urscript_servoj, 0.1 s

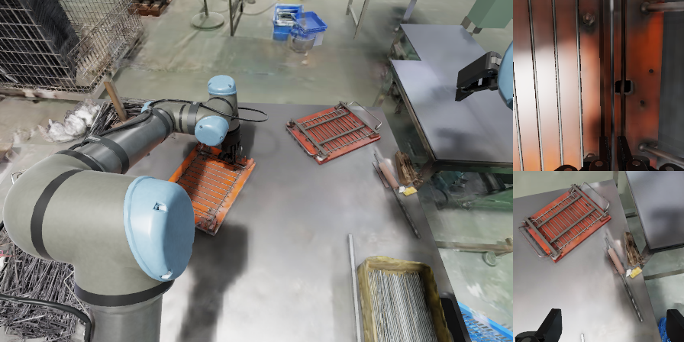R joints -88 -83 -86 -75 85 11, 544 -421 485, 47 -9 -88, -19 -98 0, 88. L joints -95 -136 -68 -67 89 -74, 743 74 42, 0 0 -100, 93 -36 0, 11. Camera 159 -50 768, 60 4 -80, 6 -100 0
servoj([-1.5411, -1.4436, -1.4925, -1.3113, 1.4901, 0.1900]) # right
rq_move(0) # right
servoj([-1.6621, -2.3736, -1.1884, -1.1746, 1.5492, -1.2970]) # left
rq_move(224) # left

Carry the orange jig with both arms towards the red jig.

servoj([-1.6618, -2.3454, -1.1589, -1.2294, 1.5490, -1.2967]) # left
rq_move(223) # left
